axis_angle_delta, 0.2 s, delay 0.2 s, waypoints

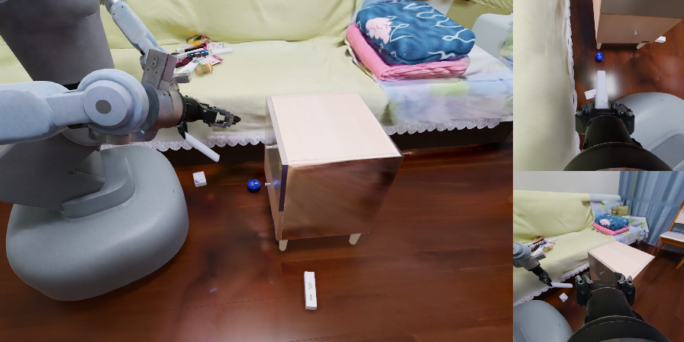R 305 -291 186, 73 44 -52, 50 -87 -2, 75. L 264 127 -129, 9 -18 -98, -44 -89 13, 40. Camera 116 -845 543, 32 66 -68, 90 -44 -1

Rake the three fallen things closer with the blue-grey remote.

right position: 0.3 2.8 -0.5; rotation: 0.22 -0.17 0.96 11.8; gripper: 7.5
left position: 2.0 -1.4 6.0; rotation: -0.44 -0.35 -0.83 16.8; gripper: 0.0
